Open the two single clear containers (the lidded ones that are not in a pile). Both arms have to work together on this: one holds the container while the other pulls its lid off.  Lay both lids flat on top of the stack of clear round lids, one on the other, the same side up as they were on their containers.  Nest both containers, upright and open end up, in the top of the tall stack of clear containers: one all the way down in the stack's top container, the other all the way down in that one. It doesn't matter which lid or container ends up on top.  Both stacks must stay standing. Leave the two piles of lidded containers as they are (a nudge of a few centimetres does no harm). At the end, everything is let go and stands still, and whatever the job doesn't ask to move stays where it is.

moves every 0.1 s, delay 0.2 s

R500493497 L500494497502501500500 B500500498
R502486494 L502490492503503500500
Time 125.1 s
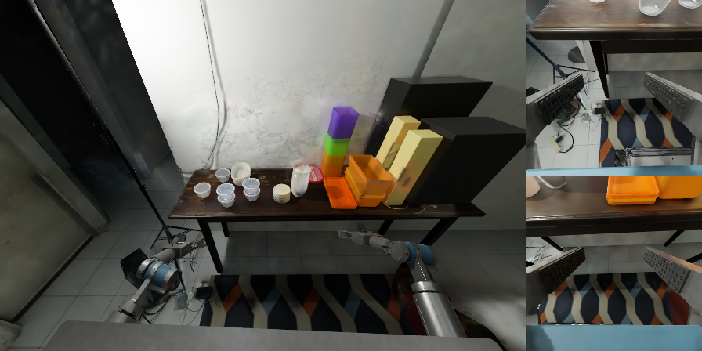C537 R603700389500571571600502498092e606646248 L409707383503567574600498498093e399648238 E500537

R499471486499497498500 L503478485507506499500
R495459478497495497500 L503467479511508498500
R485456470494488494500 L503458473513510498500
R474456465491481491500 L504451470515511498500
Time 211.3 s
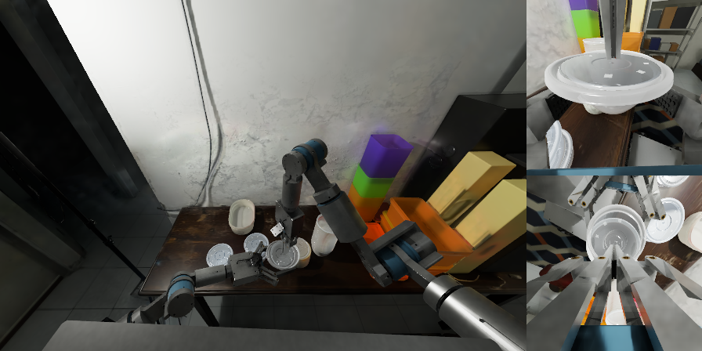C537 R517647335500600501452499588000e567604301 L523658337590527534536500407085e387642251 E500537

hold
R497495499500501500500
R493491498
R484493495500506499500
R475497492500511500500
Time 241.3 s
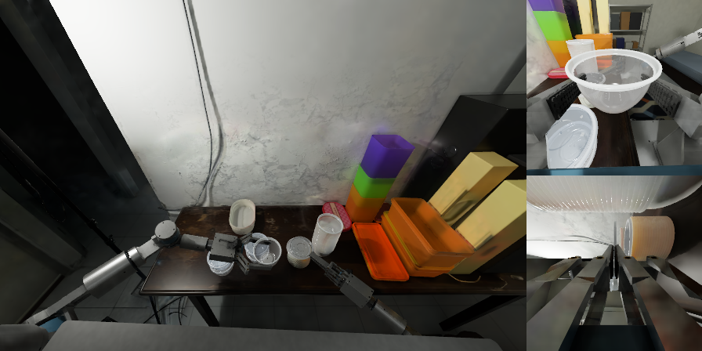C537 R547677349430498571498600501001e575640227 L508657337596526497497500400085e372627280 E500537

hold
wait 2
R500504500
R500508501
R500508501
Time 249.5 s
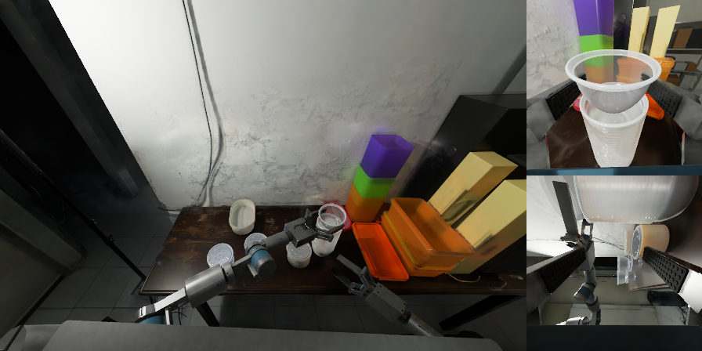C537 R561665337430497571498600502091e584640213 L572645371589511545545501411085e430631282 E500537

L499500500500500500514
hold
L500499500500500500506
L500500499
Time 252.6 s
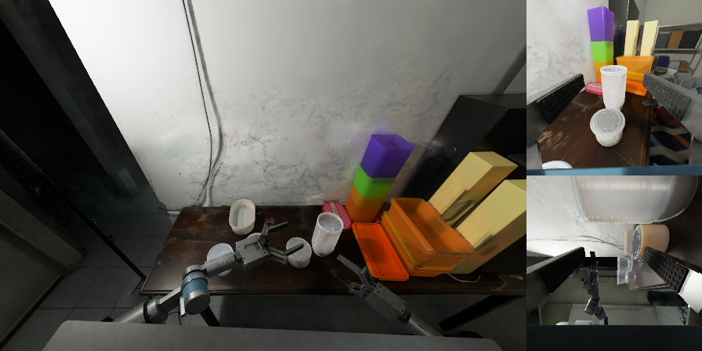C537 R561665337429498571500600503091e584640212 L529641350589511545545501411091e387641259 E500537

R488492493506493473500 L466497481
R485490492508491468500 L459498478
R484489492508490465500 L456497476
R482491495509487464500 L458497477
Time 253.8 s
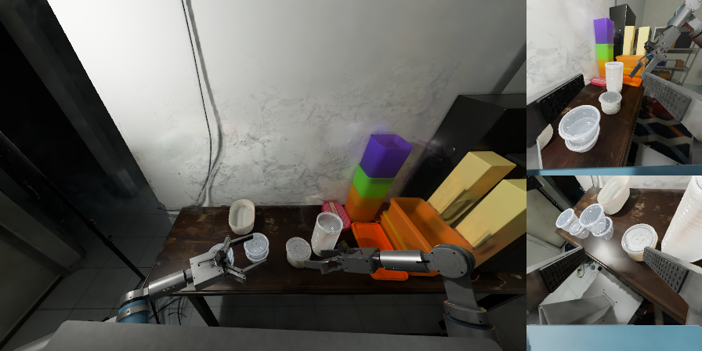C537 R538658336444575536573525563091e605640248 L498638335589511545545501411091e354627249 E500537

R480503519504470475500
R481506520503470476500
R482507520502470477500
R483511520500469478500
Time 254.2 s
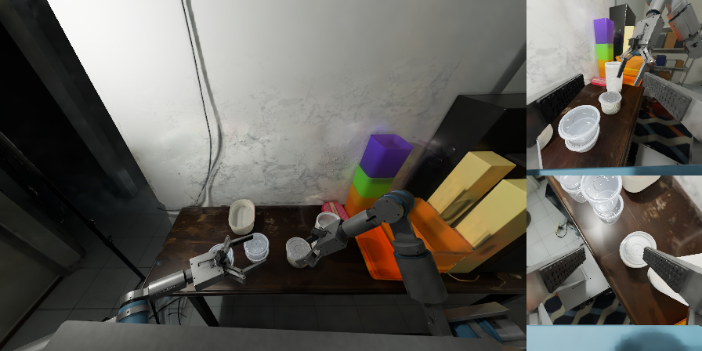C537 R532660342461590520547501588091e601630278 L498638335589511545545501411091e354627249 E500537

R484514521498468479500
R487514521497471482500
R488514519497474484500
R491520513498482489500e463480507
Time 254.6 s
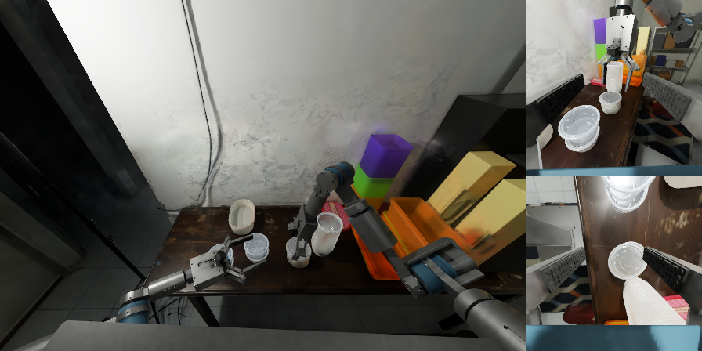C537 R525667351488599503495497600091e587613299 L498638335589511545545501411091e354627248 E500537

R494525509500489493500e472495496
R497524503500495497500
R499519500
R500510499
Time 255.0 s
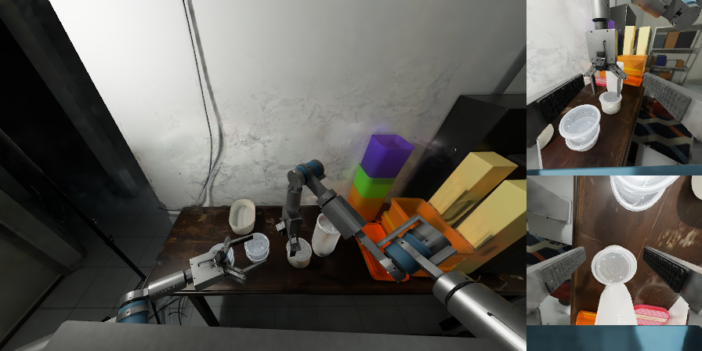C537 R523675356499600500476499597091e576605303 L498638335589511545545501411091e354627248 E500537

R500503500
hold
hold
hold
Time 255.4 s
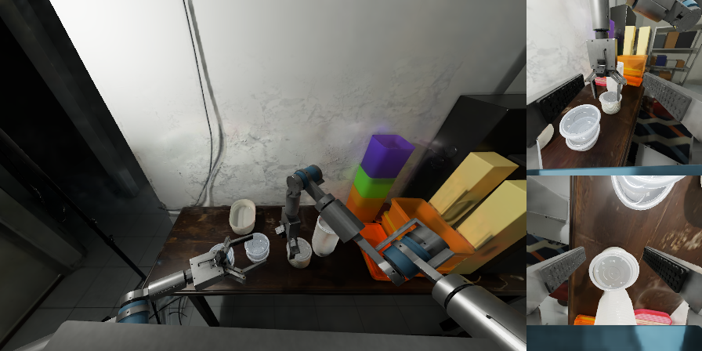C537 R523679356499600500476500597091e575607302 L498638335589511545545501411091e354627248 E500537

hold
R500507500
R500514500
R501522500
R501527500
R504519500
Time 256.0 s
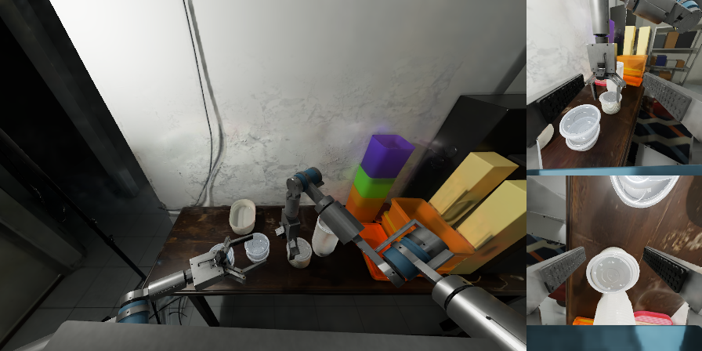C537 R523684357499600501476499597091e575608301 L498638335589511545545501411091e354627248 E500537

R507508501e499506495
R508502502e498505496
R508501501
R507500502
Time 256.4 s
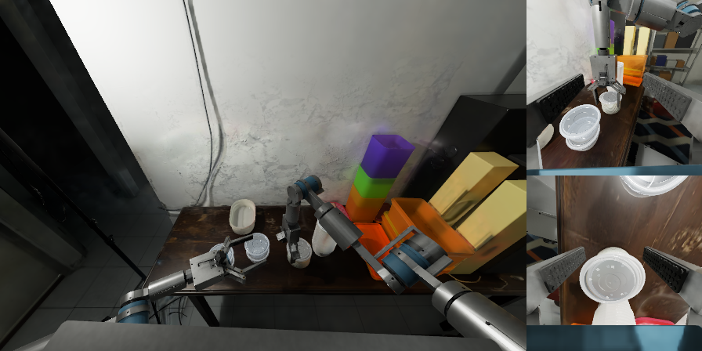C537 R524689357500600501475499597091e575610299 L498638335589511545545501411091e354627248 E500537

R507500502
R506501502
R506501502
R503500501
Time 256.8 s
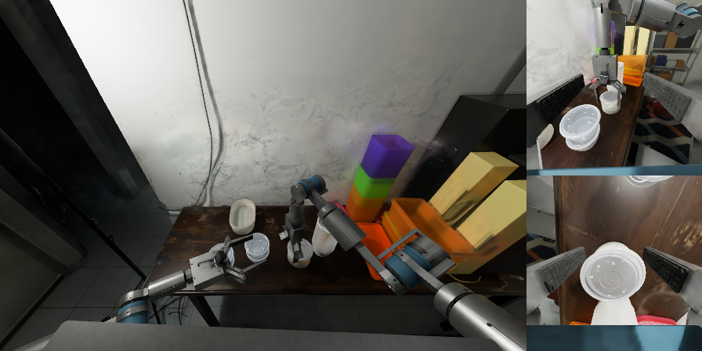C537 R527689358500600501475499597091e577611299 L498638335589511545545501411091e354627248 E500537

hold
hold
hold
hold
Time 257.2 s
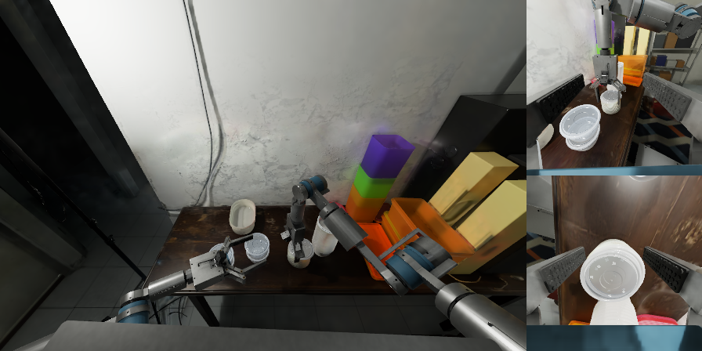C537 R529689358500600501475499597091e577611299 L498638335589511545545501411091e354627248 E500537

hold
R496500498
R491500497
R491493497
R493485498
R494472499
R495461500
R497468500e491490504
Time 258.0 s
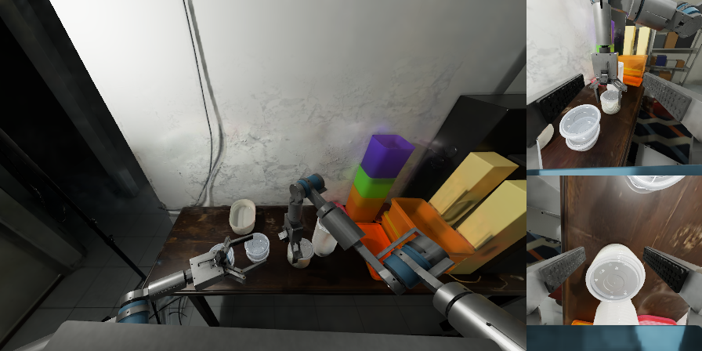C537 R526686356500600500475500597091e575610299 L498638335589511545545501411091e354627248 E500537

R498479500e491494501
R498490500
R499497500
hold
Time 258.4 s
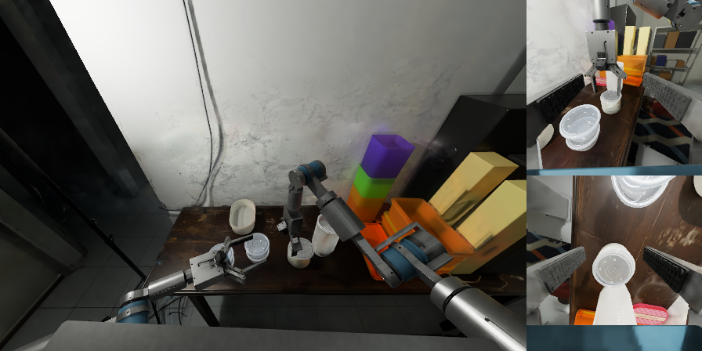C537 R524674356500600500475500597091e573607301 L498638335589511545545501411091e354627248 E500537

hold
R506501497500497500500
R513501494500493500500
R528503486499485499500
R539504479499479499500
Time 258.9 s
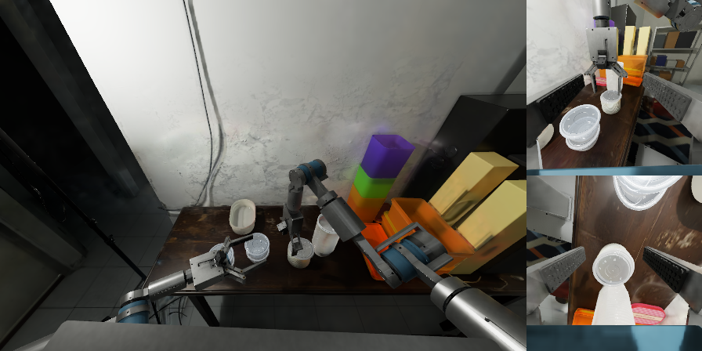C537 R526673355500600501470499595091e577609300 L498638335589511545545501411091e354627248 E500537

R551507478500475500500
R559509479500472500500e550526482
R559510485500475500500e547520483
R554510491499479500500
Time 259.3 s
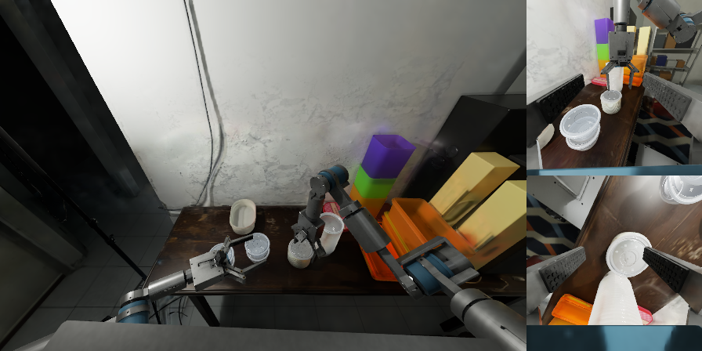C537 R545675346500600501435500576091e592617296 L498638335589511545545501411091e354627248 E500537

R537517496499487500500
R521524498500494500500
R509527498500497500500
R502527499
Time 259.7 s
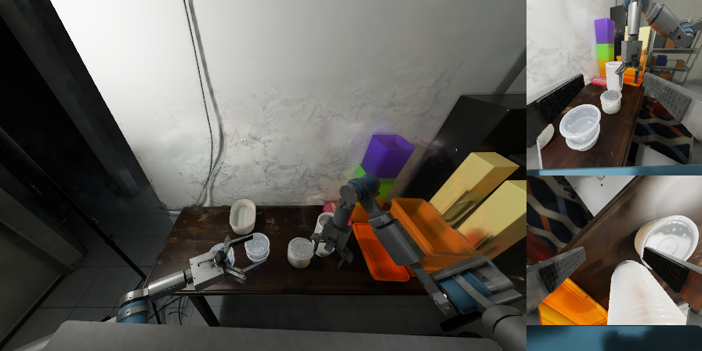C537 R561680343500600500421500562091e606622291 L498638335589511545545501411091e354627248 E500537

R497517500
R496507502
R494502503
R494500503
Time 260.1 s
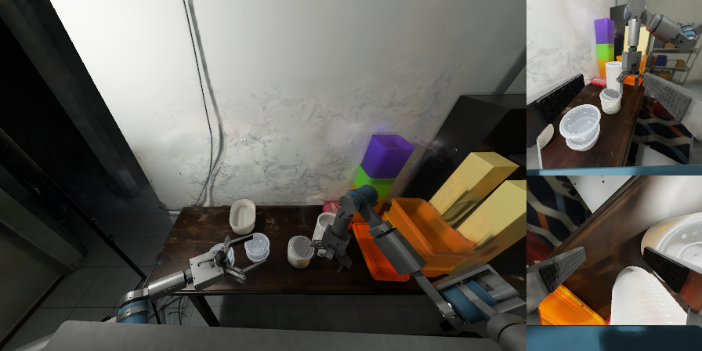C537 R561689343500600500420500560091e607624287 L498638335589511545545501411091e354627248 E500537

R494500503
R494500503
R496500501
hold
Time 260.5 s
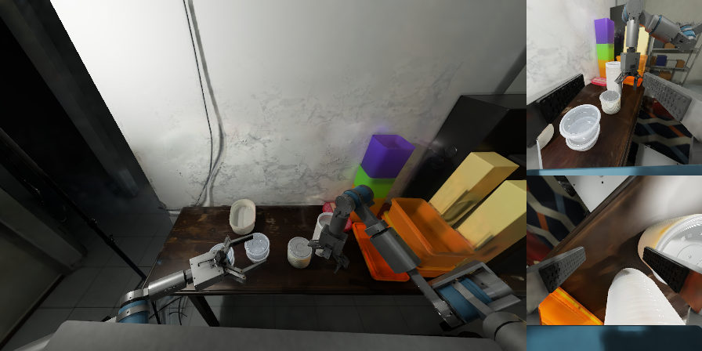C537 R559690343500600499420500560091e606624288 L498638335589511545545501411091e354627248 E500537

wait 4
R504500498
R507500496
R507496493
R506491492
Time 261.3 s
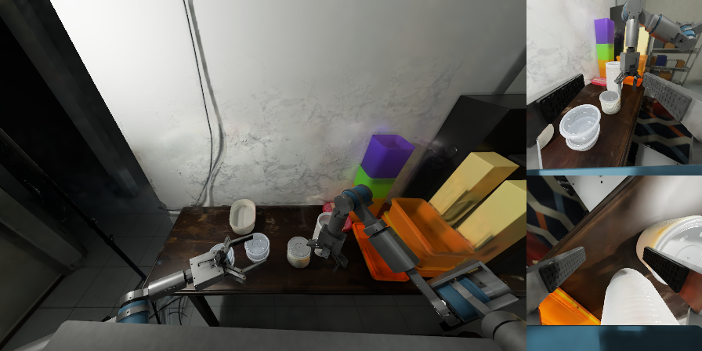C537 R559689344500600500420500560091e606624288 L498638335589511545545501411091e354627248 E500537

R503479490
R501469488
R500465487
R500464488
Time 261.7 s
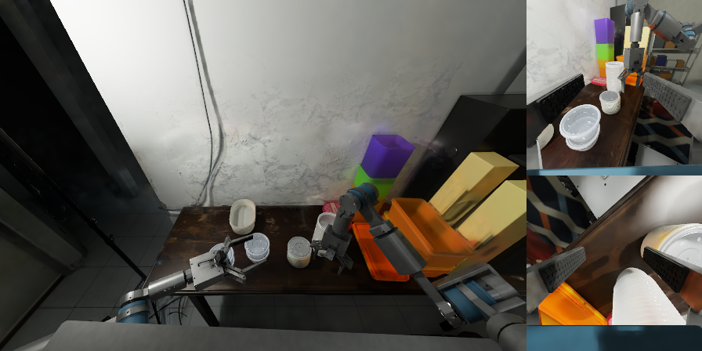C537 R561682338500600499419501559091e607624288 L498638335589511545545501411091e354627248 E500537

R499474491
R499483495
R500492498
R500498500
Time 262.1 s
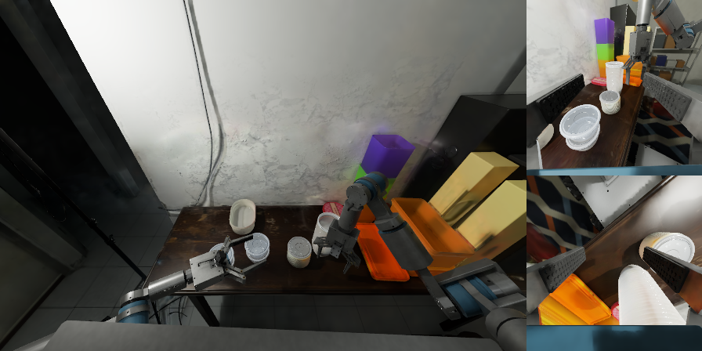C537 R561671335500600499420501560091e607622290 L498638335589511545545501411091e354627248 E500537

hold
hold
hold
hold
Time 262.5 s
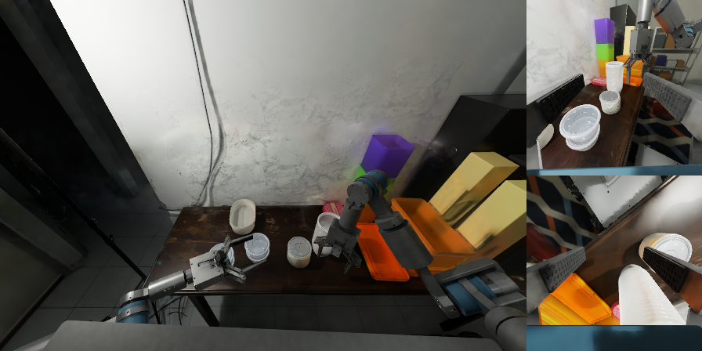C537 R561670334500600499420501560091e607621291 L498638335589511545545501411091e354627248 E500537

hold
hold
hold
hold
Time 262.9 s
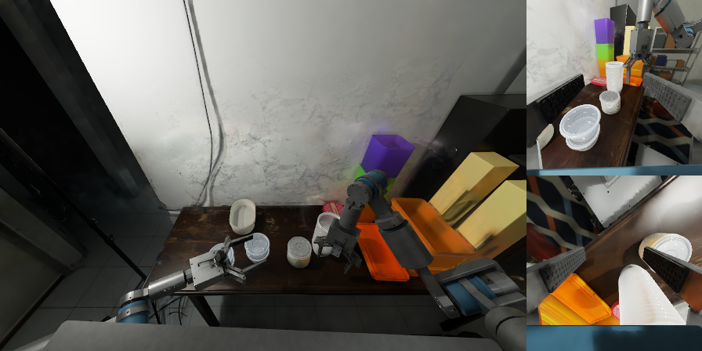C537 R561670334500600499420501559091e607621291 L498638335589511545545501411091e354627248 E500537

hold
hold
hold
hold
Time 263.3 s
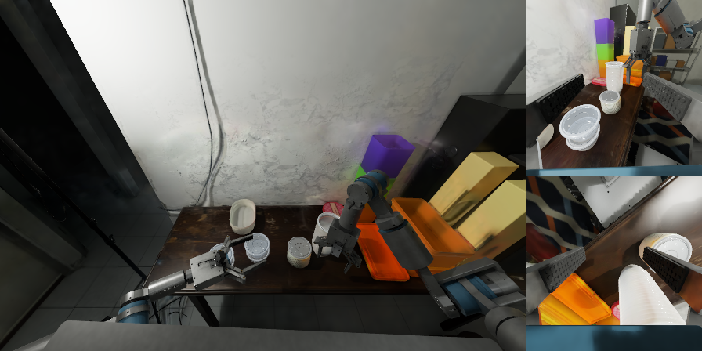C537 R561670334500600499420501559091e607621291 L498638335589511545545501411091e354627248 E500537

done
